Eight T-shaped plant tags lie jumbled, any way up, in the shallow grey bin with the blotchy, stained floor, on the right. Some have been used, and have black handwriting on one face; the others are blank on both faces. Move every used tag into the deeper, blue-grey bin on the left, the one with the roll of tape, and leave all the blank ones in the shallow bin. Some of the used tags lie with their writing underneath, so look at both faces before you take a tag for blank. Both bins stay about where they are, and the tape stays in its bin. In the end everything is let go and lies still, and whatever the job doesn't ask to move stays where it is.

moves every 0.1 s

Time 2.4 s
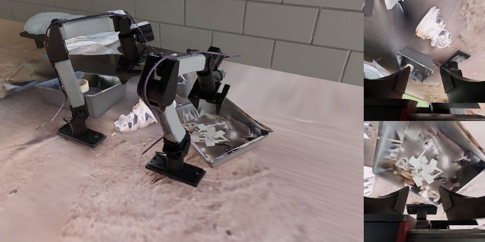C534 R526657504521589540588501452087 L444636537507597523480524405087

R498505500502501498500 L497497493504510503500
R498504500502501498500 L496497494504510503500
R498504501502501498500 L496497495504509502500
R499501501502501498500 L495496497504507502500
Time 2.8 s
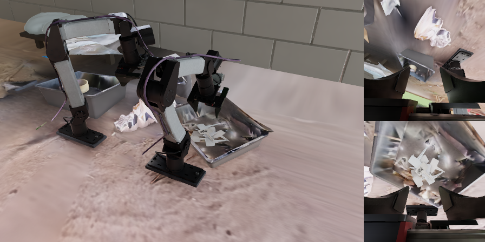C534 R525660503521589540588501452087 L444637535506597524472525407087

R500498501503501498500 L495495499504505501500
R500496501503502498500 L494494501503503500500
R500497500502502498500 L494494501503502500500
R500497500 L494494500502502500500
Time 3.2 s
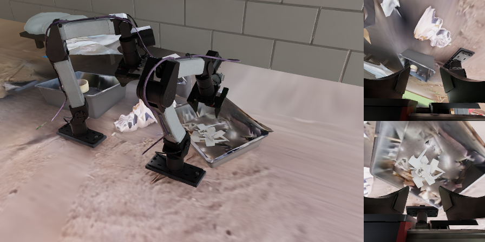C534 R525660504521589541588501452087 L445638535506597525470526408087

R500497500 L494494500502502500500
R499497500 L494495500
R500498499 L495496500
L497499500
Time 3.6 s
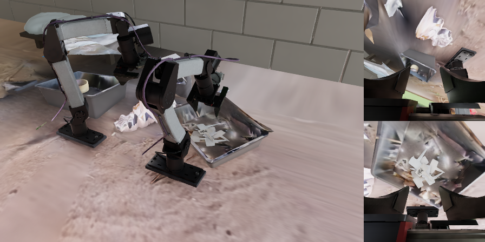C534 R525659504523588542587501451087 L444636535509596527469528409087

L497500499
L498501499
L498501499
L497501499
L497501499
L498501499
L498501500
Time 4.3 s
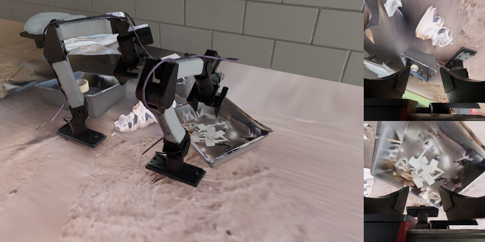C534 R525660504523588542587501451087 L444636535508596527469528409087

hold
hold
hold
R501506501495493499490 L502503493502507503500
R501512501491486499490 L504507485504515506500
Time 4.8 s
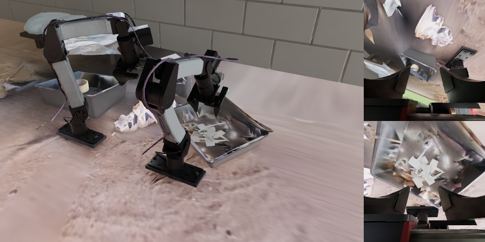C534 R525660503523588541588500452080 L444636533507596527465528411087

R502517502487480498484 L505509479505521508500
R502518503486475498490 L504508479506523508500
R502515505487473498485 L504506482507523507500
R503512506488472498490 L503506483508523506500
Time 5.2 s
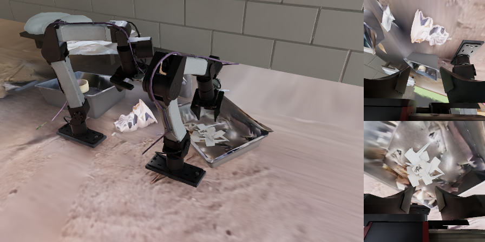C534 R526668503516594531595494470062 L445640525505595530441527424087

R503510507488471499485 L503505484508524506500
R503509508489470499490 L503504484508524505500
R502510507489470500485 L504502484508524504500
R501511505488470501490 L504502484509524503500
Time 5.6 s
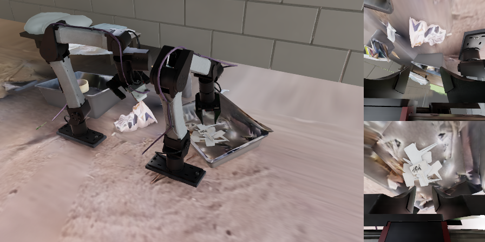C534 R528673504510597523599490496043 L444643518505593536421525445087

R501516506489470503485 L504503484509524503500
R500521505489470504490 L504503484509523503500
R498529504492476504492 L505503484509523502500
R497535505495481504500 L505502484509523502500
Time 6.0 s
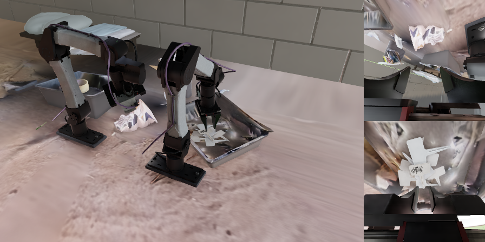C534 R529680504505599514598493519030 L443645512508590542407523470087

R496526506498487503500 L504502483509524501500
R494518503498491504500 L505502483508524501500
R494508503499494503500 L504502483508524500500
R494505502500495504500 L505502483508524500500
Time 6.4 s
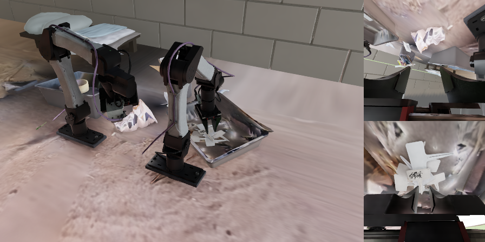C534 R530684506505599514597492525029 L442647506515587547402519498087

R493505500499496504500 L504501483509524500500
R492505499498496504500 L504501482509524500500
R492505498498497504500 L503501482509524499500
R494504497498498503500 L502501483509524499500
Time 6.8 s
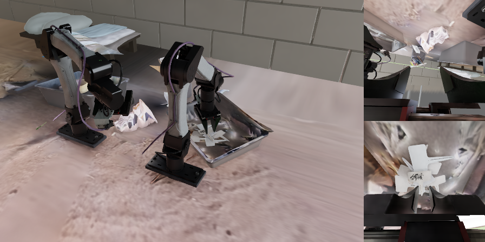C534 R529685506502599514596494528029 L441648500525583550404513526087

R496502497498499502500 L502501483509524499500
R497501497 L502500482509524499500
R498501496 L501500482509524498500
R498500497 L501500482509524498500
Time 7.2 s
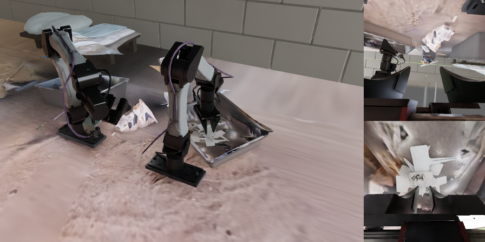C534 R528686506501599514596495528029 L439650494536578551414507551087

R499500497 L500500482509524498500
R499500498 L500500482509524498500
L499500483509522497500
L500499485507520497500
